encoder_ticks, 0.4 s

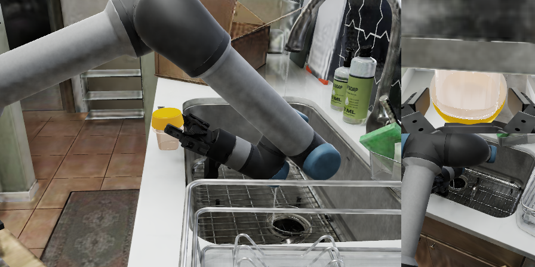R joints -212 -20 64 -15 -74 -8, 465 -56 316, -57 67 47, -76 -64 0, 85. Camera -108 -659 648, 68 61 -40, 66 -75 0
-366,1818,2781,1877,1201,1951,85

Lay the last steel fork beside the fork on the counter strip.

-371,1826,2741,1888,1200,1958,85
